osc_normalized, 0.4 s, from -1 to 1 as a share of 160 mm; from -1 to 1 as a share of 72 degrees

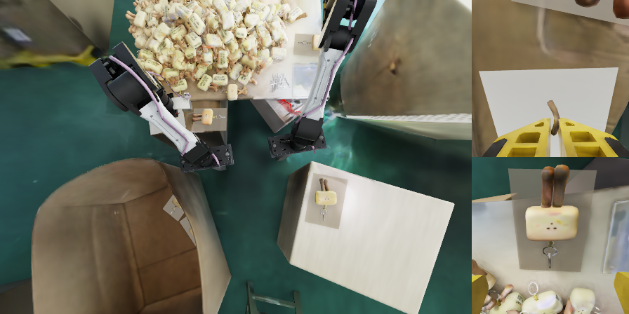R 477 -401 132, 5 -1 -100, -97 24 -5, 94. L 253 315 46, -3 2 -100, -100 -4 3, 5. Camera -115 23 866, 14 5 -99, -16 -98 -8

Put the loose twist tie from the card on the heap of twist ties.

[0.000, 0.000, 0.000, 0.000, 0.000, 0.000, -1.00, -0.003, -0.003, -0.002, 0.001, -0.003, 0.000, 1.00]
